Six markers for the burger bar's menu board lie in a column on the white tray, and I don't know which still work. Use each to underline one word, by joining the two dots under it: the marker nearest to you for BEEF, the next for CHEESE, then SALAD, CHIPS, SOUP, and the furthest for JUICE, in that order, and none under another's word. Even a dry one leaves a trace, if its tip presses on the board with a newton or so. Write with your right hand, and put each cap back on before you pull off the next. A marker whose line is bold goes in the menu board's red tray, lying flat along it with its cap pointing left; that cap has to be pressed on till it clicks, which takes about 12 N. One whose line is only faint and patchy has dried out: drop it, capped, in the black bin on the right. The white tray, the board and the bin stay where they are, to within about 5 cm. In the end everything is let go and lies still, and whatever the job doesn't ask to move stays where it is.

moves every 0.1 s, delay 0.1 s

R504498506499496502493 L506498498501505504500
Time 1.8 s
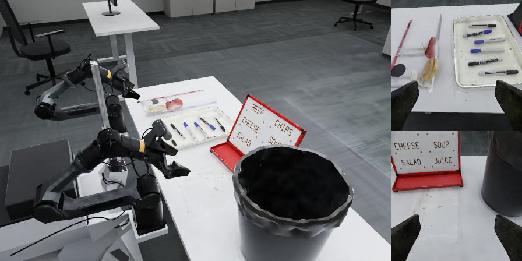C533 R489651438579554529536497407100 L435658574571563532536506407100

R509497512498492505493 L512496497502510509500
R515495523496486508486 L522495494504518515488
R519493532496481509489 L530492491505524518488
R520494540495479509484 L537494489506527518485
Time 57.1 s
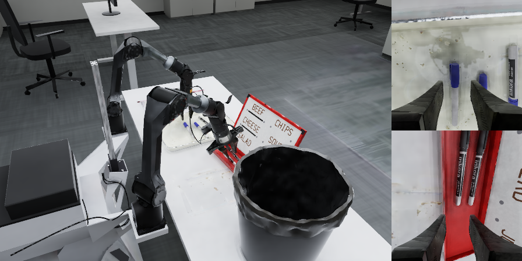C533 R534689495534594511581465547031 L490697577498600500594502534035

hold
R491496500504504503500 L499510500
R481492501507509506500 L498520500
R467486501511515509500 L498527500
R456485499514520512500 L501529500
R451484499515523514500 L503525500
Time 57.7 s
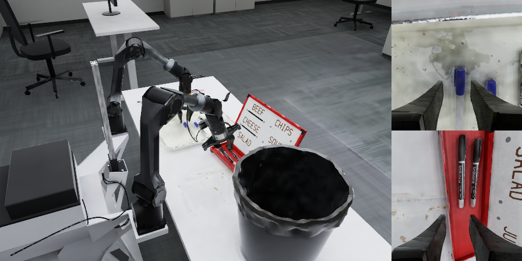C533 R529685496531594516587465536031 L488702576496600500594504535035

R450484499516523515500 L504520500
R451483500516524516500 L504514500
R451483500516524516500 L504511500
R451483500516524515500 L503507499
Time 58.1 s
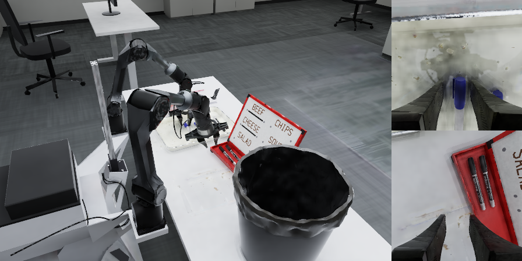C533 R513677498523593528596474506031 L488708577497600500594503535035

R451483499516524515500 L503505499
R457486499514521513500 L502504499500500499465
R464488500513519512500 L502504499500500499465
R473491501510515509500 L501504499500500500478
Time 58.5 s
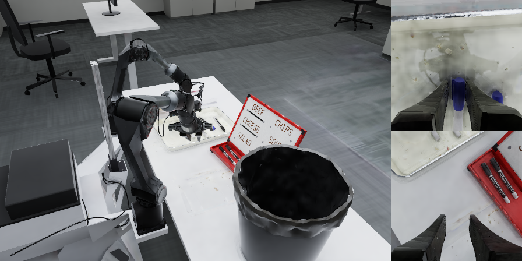C533 R498671498518591538597489479031 L488708577497600500594502535019

R480493502508512507500 L501504499500500500486
R487496501506508504500 L501499499500500500486
R493498501504506502500 L501493499500500500486
R498500500502503500500 L502481497499501499490
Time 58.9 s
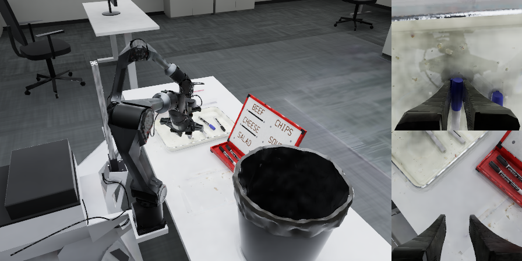C533 R491668499516588544594500466031 L488708577497600500594502535015

L503470494499502498490
R501502500 L509463477497509493490
R501502500 L515461461495515488490
R501502500 L520465446492521484490
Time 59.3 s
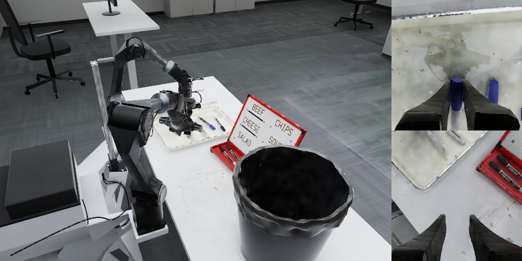C533 R490668499516588544593501464031 L489702574500600499595500531015

R502502500 L519470439491523482490
L518474437491524481490
L520474437491524480490
L520473437491525480490
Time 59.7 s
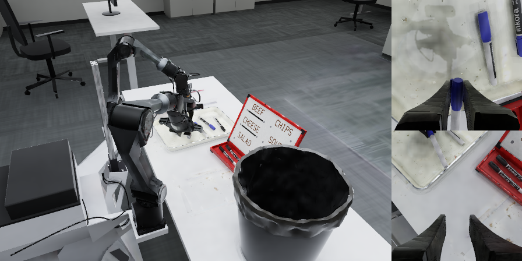C533 R490668499517588545593500464031 L494694555515598487599486508015

L520473437491525480490
L518475443492522482490
L516477451493519484490
L513479462494514487490
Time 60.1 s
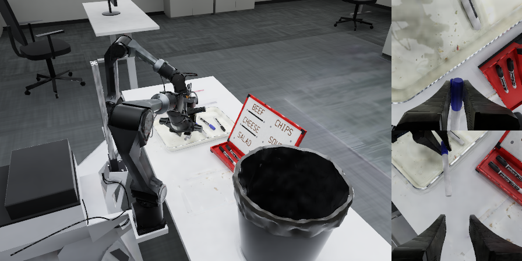C533 R490668499517588545593500464031 L498689536527592472594468486015

L512480469495512489490
L511482478496508491490
L511484484497506492490
L509486489498503493490
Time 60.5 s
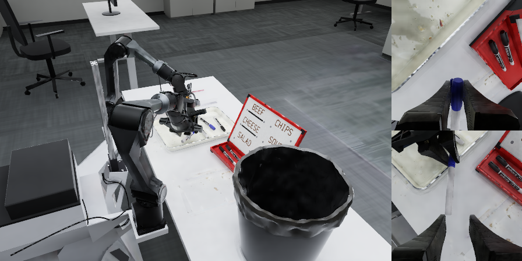C533 R490668499517588545593500464031 L500686528530589464589461477015

L508487493499502495490
L507488495499502496490
L507489495499501496490
L506489496499501496490
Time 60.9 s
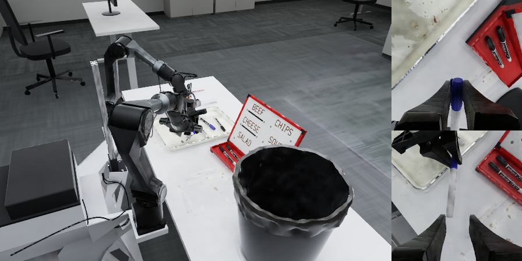C533 R490668499517588545593500464031 L500686527531588463588459476015

L506489496499501496490
L506490496499501497490
L504492497
L502495498
hold
